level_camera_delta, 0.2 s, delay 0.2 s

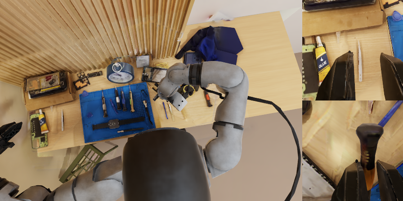R 53 647 125, -1 100 2, -64 1 -77, 12. L -436 500 1, 9 74 67, 99 -14 3, 20. Camera 704, 0 99 16, 100 0 0

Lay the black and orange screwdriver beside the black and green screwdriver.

R404503469497569499488 L500500500500500500499
